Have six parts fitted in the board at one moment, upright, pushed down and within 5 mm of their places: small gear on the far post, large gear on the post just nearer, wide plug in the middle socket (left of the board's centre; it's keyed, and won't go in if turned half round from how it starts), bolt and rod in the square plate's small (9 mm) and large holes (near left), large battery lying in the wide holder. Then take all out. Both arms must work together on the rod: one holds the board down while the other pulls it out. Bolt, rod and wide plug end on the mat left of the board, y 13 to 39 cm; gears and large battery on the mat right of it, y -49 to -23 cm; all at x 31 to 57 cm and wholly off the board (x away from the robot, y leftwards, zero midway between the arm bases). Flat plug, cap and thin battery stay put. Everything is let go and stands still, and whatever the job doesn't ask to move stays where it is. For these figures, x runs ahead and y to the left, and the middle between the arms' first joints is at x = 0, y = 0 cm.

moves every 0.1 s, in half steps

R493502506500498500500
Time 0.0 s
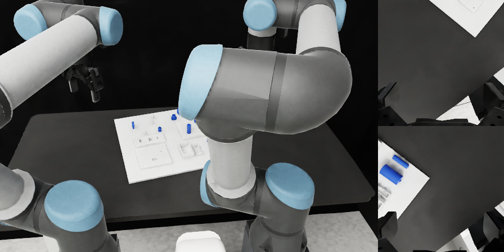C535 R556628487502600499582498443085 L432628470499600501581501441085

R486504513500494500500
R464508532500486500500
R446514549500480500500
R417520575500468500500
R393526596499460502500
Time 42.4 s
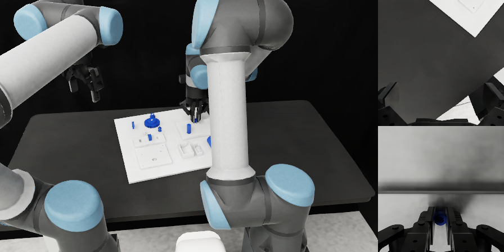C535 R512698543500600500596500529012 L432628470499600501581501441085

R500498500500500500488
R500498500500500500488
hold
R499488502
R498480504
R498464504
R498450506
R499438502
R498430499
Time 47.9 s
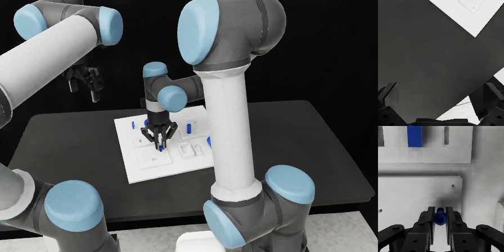C535 R481698499502600497596499530011 L432628470499600501581501441085

R501506498511500505490
R501502498507500503490
hold
hold
hold
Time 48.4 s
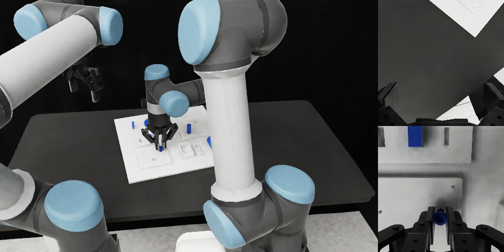C535 R481698499500600501596500530011 L432628470499600501581501441085

hold
hold
R501502498500500500516
R501502498500500500516
R501502498500500500516
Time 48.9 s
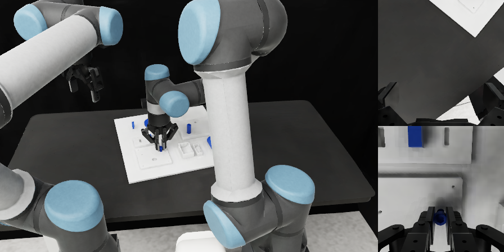C535 R481698499500600501596500530014 L432628470499600501581501441085

R501502498500500500516
R501500498500500500512
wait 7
R499488502
R499476502
R499454502
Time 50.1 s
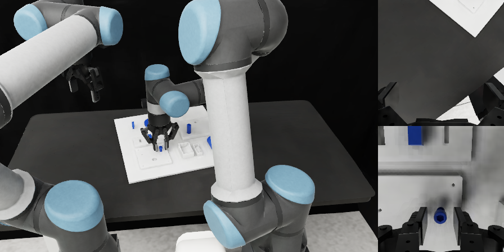C535 R481697499500600500596500530028 L432628470499600501581501441085

R499434502
R514428517
R529428534
R560444567
R589460597
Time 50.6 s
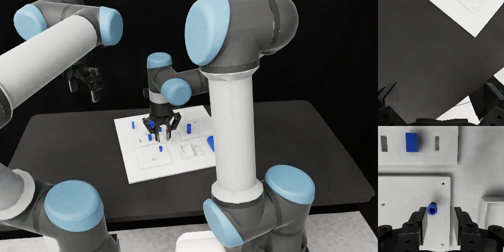C535 R484688502500600500596500530028 L432628470499600501581501441085

R607474616
R617484627
R610492619
R599498608
R577504583498500499500
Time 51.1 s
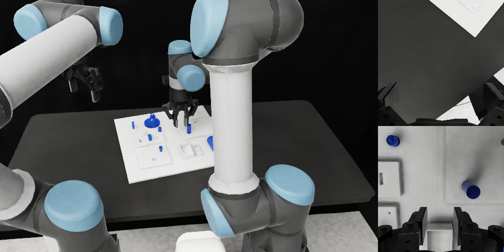C535 R499685518500600501596500530028 L432628470499600501581501441085

R558506562
R537506540
R523506523
R514504513
R508504508
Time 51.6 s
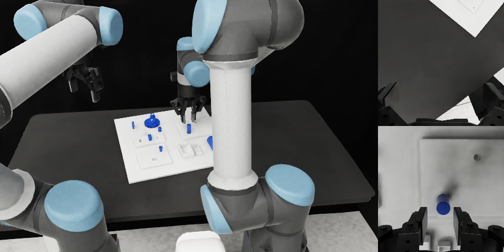C535 R505686525500600501596500530028 L432628470499600501581501441085

R505504504
R503504503
R502504501
hold
hold
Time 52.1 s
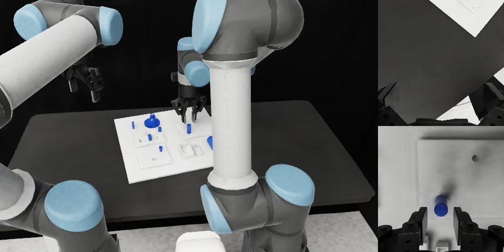C535 R506686526500600500596500530028 L432628470499600501581501441085

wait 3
R500516500
R499534502
R500548500
R500558500
R501550498
